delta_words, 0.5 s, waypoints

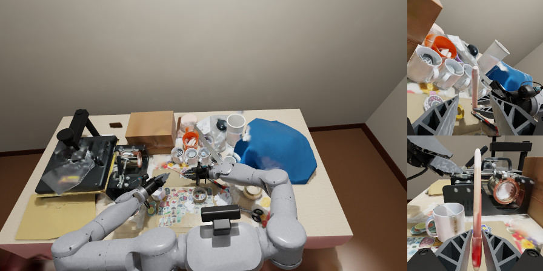R -144 1078 566, -98 21 7, 7 0 100, 10. L -228 1016 531, 60 26 76, 69 -65 -32, 35. Camera 1214, -2 79 62, 100 3 0

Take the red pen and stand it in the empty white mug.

R close 10 L right 26 down 11 away 30 tipaway 0 open 1
